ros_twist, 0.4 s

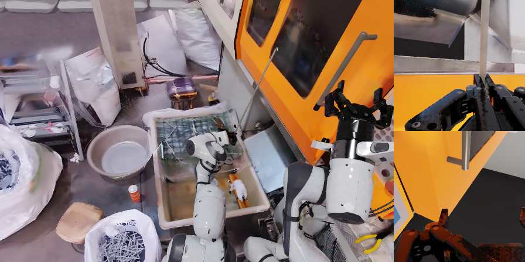R 206 -251 1424, 82 -37 43, 40 91 0, 87. L 548 -101 861, 52 -77 -38, 82 57 -3, 7. Camera -219 252 1748, 67 -13 -73, -12 -99 6

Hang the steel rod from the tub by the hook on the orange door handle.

right_twist: {linear: {x: 0.000, y: 0.000, z: 0.000}, angular: {x: 0.00, y: 0.00, z: 0.00}}
right_gripper: {position: 0.087}
left_twist: {linear: {x: -0.130, y: -0.103, z: 0.158}, angular: {x: -0.26, y: -0.23, z: -0.05}}
left_gripper: {position: 0.000}
